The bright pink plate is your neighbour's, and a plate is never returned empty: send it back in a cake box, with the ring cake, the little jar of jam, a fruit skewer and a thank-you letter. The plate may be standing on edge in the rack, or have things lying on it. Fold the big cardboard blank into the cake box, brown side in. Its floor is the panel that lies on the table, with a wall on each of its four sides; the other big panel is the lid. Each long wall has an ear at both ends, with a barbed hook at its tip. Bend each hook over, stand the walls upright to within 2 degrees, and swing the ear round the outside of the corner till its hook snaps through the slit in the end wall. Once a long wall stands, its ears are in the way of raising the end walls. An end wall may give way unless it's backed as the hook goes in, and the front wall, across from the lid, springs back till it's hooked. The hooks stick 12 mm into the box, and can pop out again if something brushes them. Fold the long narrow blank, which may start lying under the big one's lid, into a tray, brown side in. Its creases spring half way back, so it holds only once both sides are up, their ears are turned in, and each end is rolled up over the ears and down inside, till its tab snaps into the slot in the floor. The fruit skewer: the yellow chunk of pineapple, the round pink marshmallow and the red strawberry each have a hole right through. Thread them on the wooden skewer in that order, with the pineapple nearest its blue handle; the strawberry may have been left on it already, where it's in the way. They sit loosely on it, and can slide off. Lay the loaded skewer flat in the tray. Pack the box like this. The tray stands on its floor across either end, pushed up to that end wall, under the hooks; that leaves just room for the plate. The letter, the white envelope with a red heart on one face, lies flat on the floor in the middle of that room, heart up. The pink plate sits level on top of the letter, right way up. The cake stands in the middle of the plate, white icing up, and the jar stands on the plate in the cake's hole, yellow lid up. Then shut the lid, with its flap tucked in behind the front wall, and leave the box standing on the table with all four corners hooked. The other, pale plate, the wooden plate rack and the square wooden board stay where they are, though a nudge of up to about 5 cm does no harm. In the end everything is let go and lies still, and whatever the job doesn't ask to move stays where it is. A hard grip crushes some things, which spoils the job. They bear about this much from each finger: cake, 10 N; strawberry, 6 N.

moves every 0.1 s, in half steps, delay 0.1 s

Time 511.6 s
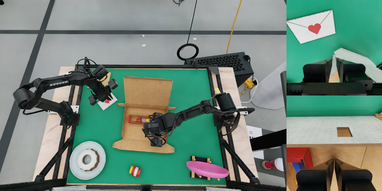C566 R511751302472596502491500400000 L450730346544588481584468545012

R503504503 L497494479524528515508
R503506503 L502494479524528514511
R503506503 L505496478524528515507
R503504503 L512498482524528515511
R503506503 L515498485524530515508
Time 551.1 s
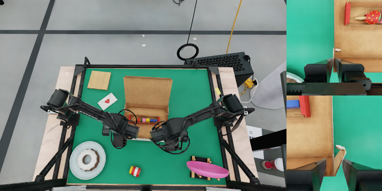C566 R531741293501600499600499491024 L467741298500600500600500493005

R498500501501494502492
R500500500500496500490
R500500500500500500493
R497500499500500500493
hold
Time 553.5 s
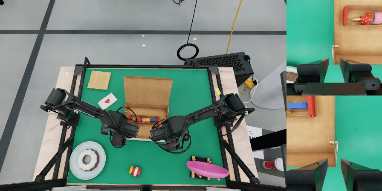C566 R531731293500600500600500492024 L467730299500600500600500494024

R484502514500524500500 L496474511500478500500
R487500510498520501500 L495478509500482500500
R487500510498518501500 L496476506500480500507
R486502513500520500500 L495474509500478500507
R484500514500522500500 L496470511500478500500
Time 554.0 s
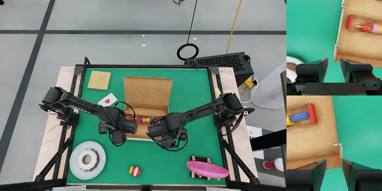C566 R527732296500600500597500474027 L466724301500600500599500513031

R488500512500520500500 L498476510500482500500
R488502512498520501508 L495478509500482500500
R486502513498522501508 L492476512500478500500
R484502514500524500505 L493474514500476500500
R485500511500520500500 L495478513500480500500
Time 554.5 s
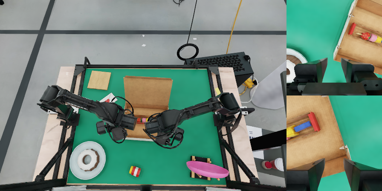C566 R524732299500600500590500456034 L464718304500600500595500530031

R487502510500518500505 L493482514500482500507
R486500513498520501505 L491482519500480500507
R484502514500522500500 L488484523500478500500
R488500512500520500500 L491486519500482500500
R487500510500520500500 L489490520500482500500
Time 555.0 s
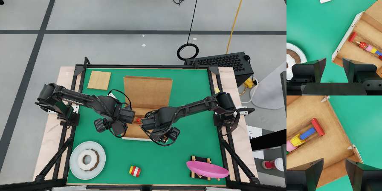C566 R520732302500600500581500442039 L462714308500600500589500546037

R486500513498522501500 L489492525500480500500
R484500514498522501500 L487492525500478500500
R488502512500518500500 L487494521500480500500
R487502510500518500508 L487496521500480500507
R486502513500522500508 L487500525500480500507
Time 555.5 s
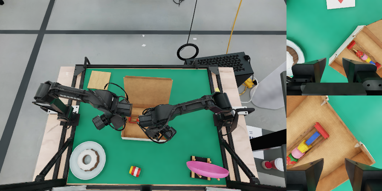C566 R517733305500600500571500429042 L459712314500600500580500560040

R484502514500524500505 L486500528500478500500
R488500512500520500500 L488500523500482500500
R488500512498518501505 L487500521500482500500
R488500512498520501505 L488500523500480500500
R484502514500522500500 L488500527500478500500
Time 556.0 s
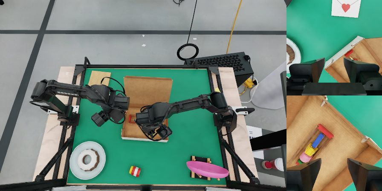C566 R514733308499600500556500417050 L456712320500600500568500573044

R487502510500520500500 L489500525500480500500
R487500510500520500500 L488500523500480500507
R486500513498522501500 L486500524500480500507
R485502515498522501500 L485500526500478500500
R486502513498518501500 L488500523500482500500
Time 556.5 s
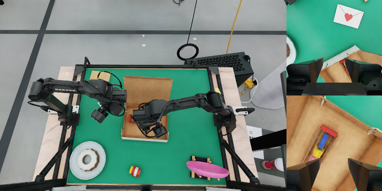C566 R510733312499600500540500408051 L452712326500600500554500584051

R487502510499518498508 L490500522500482500500
R487502510499522498508 L487500525500480500500
R486502513500524500505 L485500526500478500500
R488502512500520500500 L487500521500480500500
R487502510500518500505 L488500523500482500507
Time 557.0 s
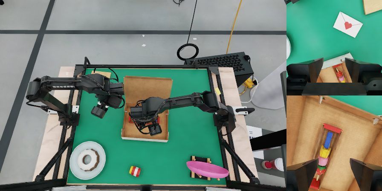C566 R507734314500600500524500403058 L450712332500600500538500592051

R485502511498520501505 L486502524499480503507
R485504515498524501500 L486502528500478500505
R488504512500520500500 L488502523500480500500
R489504509500518500500 L490502522500482500500
R489508509500520500500 L488506523500480500500
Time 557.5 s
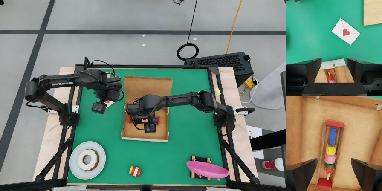C566 R504735317500600500507500400063 L447712338500600500523500597058

R487508510498522501500 L487506525500478500500
R490508511498520501500 L488506523500480500500
R494514505500510500505 L489510520500480500507
R496520502500504500505 L489514520500480500507
R498524501500504500500 L490516522500478500500
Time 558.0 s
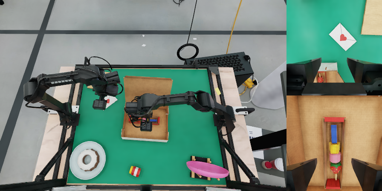C566 R502738319499600500494500400067 L443715343500600500505500600064

R498520501 L491514519500482500500
R498510501 L492518517500482500500
L493522514500480500500
L493524514500478500500
L493520514500480500500
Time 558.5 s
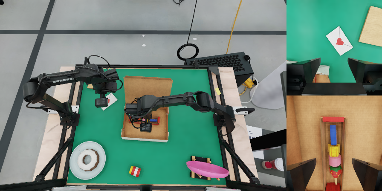C566 R502741319500600500493500400067 L441719348500600500487500599064

L496522511500480500507
L495526509500480500507
L495530509500478500500
L497526508500482500500
L498524505500482500500
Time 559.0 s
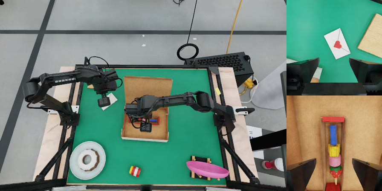C566 R502741319500600500493500400067 L440725350500600500470500595071

L497526508500480500500
L494530507498478501500
L496526506498480501500
L498524505500482500507
L498522505500484500507
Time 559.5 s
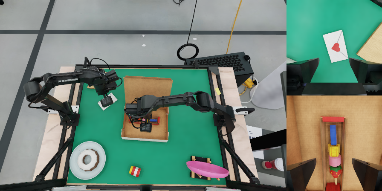C566 R502741319500600500493500400067 L439732351500600500455500589074

L497522503500484500500
L497520503500484500500
L497518503500486500500
L499514503500492500500
L499512503500494500500
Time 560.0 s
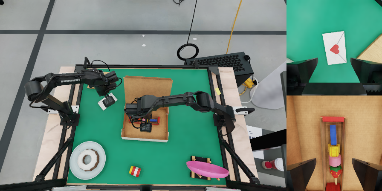C566 R502741319500600500493500400067 L439736352500600500444500583077

L499512503500494500500
L499514503500494500500
L500514500499494503500
L500512500
L501508502500496500500
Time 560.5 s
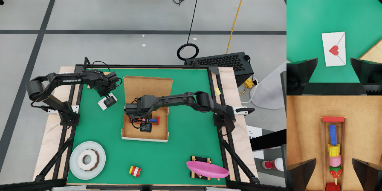C566 R502741319500600500493500400067 L439739353499600500440500580077

L500510500
L498510501500496500500
L498510501500494500500
L498510501
L500508500500496500500
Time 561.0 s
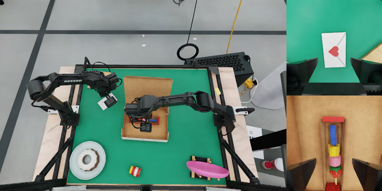C566 R502741319500600500493500400067 L439741353500600500438500578077

L500510500
L501510502500496500500
L498510501
L498508501500496500500
L500504500
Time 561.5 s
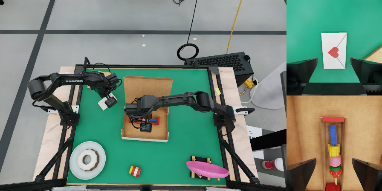C566 R502741319500600500493500400067 L439743353500600500436500577077

hold
hold
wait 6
R504506505504500500500
R509514505511500500500
R507520506515502500500
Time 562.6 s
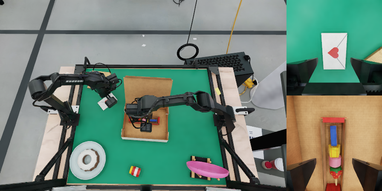C566 R503742320500600503493503400067 L439743353500600500436500576077

R502526504517502499500
R501528502517502499500
R501518502511502500500
R500516500
R500520500
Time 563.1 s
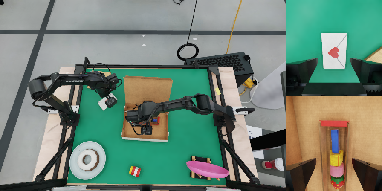C566 R503747320500599514492514401067 L439743353500600500436500576077

R500514500500500500471
R500506500500500500471
R500500500500500500482
R500500500500500500492
R500500500500500500492
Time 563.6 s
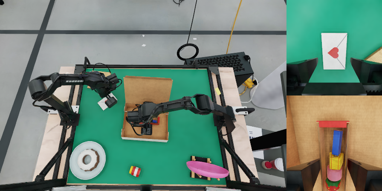C566 R503749320500599514492514401047 L439743353500600500435500576077

R500500500500500500492
R500496489
R501492478
R499490474
R500492485500498500490
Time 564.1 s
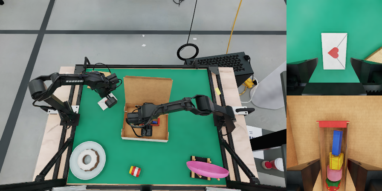C566 R503748316500599514492514401047 L439743353500600500435500576077

R503498497499496498490
R503500501499490498490
R503498501497484499490
R503498503497474499490
R503498503497466499490
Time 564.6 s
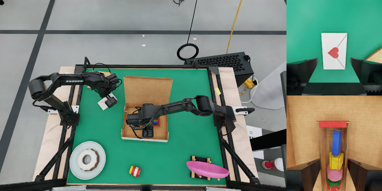C566 R504748316500599513502513401047 L439743353500600500435500576077

R504500505497462499490
R504498505497462499490
R503500503498462496490
R503498503497462497490
R502498504497462497490
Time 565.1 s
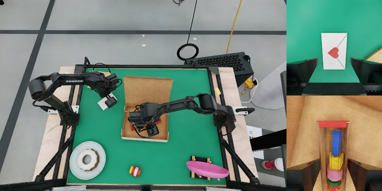C566 R505748317499600509535509407047 L439743353500600500435500576077

R502500505497462497490
R501498502497462499490
R501500502497462499490
R502498504499462498490
R502500504498462496490
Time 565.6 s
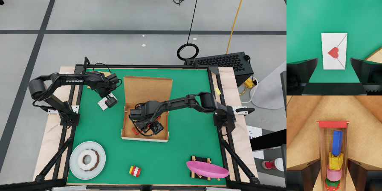C566 R506748318498600505564505423047 L439743353500600500435500576077

R501498502497462497490
R499500503497464497490
R499500503497462497490
R498498501497462499490
R500500500497462499490
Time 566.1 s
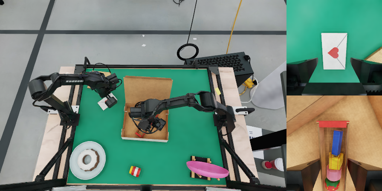C566 R506748319499600501585501448047 L439743353500600500435500576077

R500500500498462496490
R509500500499470498490
R516502502500478500490
R522502501500482500490
R513500501500486500490
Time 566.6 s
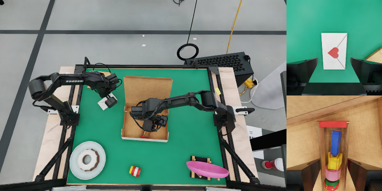C566 R509748319500600500595500469047 L439743353500600500435500576077

R513500499500488500490
R513500501500488500490
R514500502500488500490
R512500501500488500490
R511500500500490500490
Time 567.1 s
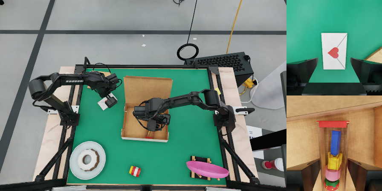C566 R512748319501600500598499479047 L439743353500600500435500576077

R507500501500494500490
R507502501500494500490
R507500501500494500490
R509498500501492502490
R508500499500492500490
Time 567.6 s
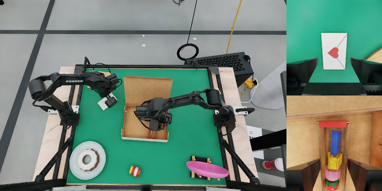C566 R514748319501600500599499485047 L439743353500600500435500576077

R508500499500492500490
R509500500500492500490
R510500502500492500490
R507500501500492500490
R504504500
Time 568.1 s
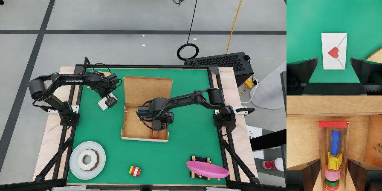C566 R516748319501600499600499492047 L439743353500600500435500576077

R502506499
R500506500
R498504501501500502514
R500502500502500499507
hold
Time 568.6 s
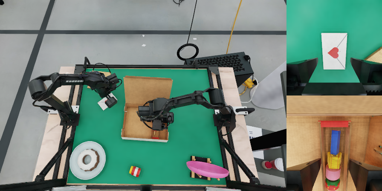C566 R516749319500600499600500493055 L439743353500600500435500576077

hold
hold
hold
hold
hold
